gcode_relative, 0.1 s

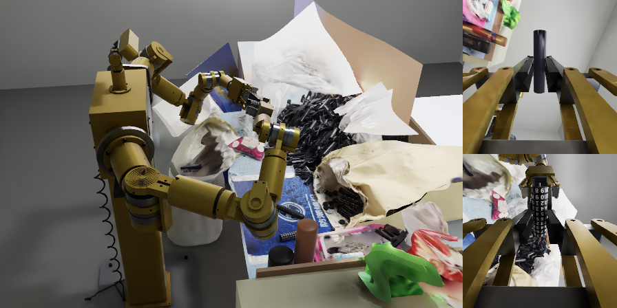R 421 -21 383, 17 93 -32, 34 25 91, 20. L 416 22 373, 24 -96 17, 33 24 91, 18. Camera 111 -1490 1211, 11 82 -56, 99 -14 0

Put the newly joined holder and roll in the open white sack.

T1 G91 G1 X-1.4 Y1.1 Z-0.1 A0.0 B0.0 C0.0 S33.9
T2 G91 G1 X0.0 Y0.0 Z0.0 A0.0 B0.0 C0.0 S0.0
